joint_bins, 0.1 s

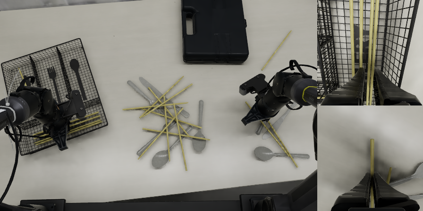R joints -6 108 -49 0 37 -37, 284 -330 18, -1 0 -100, 51 -86 0, 4. L joints -9 99 -42 -1 38 62, 249 257 37, 0 0 -100, -94 -34 0, 14. Camera -2 0 849, 37 -3 -93, -3 -100 2

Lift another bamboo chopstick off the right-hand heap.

128 118 121 128 144 128 0 128 121 123 128 140 128 35
